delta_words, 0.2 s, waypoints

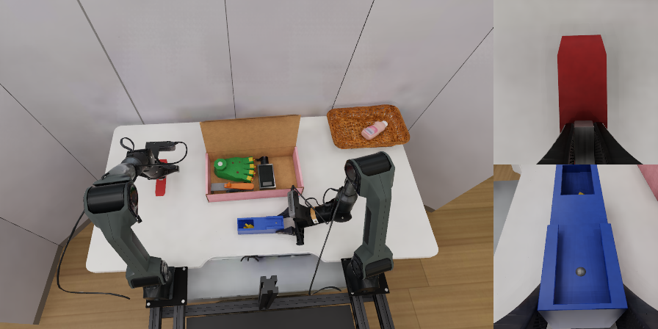R 88 1022 324, -83 56 -3, -3 0 100, 45. L -339 974 500, -3 97 25, 100 2 7, 14. Camera 1051, -2 88 48, 100 2 0

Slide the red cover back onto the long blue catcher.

R right 0 close 45 L right 21 up 41 near 6 cw 7 tipright 1 close 14
